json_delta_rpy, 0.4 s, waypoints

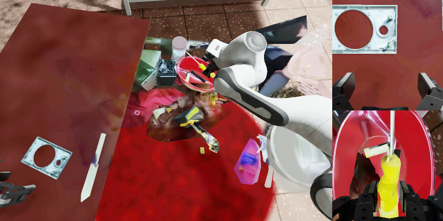R 825 -73 179, 32 18 -93, 78 -61 14, 26. L 377 565 418, -1 0 -100, -46 -89 1, 74. Camera 393 170 873, 32 -3 -95, -8 -100 0

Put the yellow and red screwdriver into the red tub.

{"right": {"position": {"x": 12.5, "y": 5.0, "z": -4.0}, "rotation": {"roll": -0.5, "pitch": -1.0, "yaw": 2.6}, "grip": 0.01}, "left": {"position": {"x": 1.0, "y": -0.4, "z": -0.1}, "rotation": {"roll": 0.1, "pitch": -0.5, "yaw": 0.0}}}
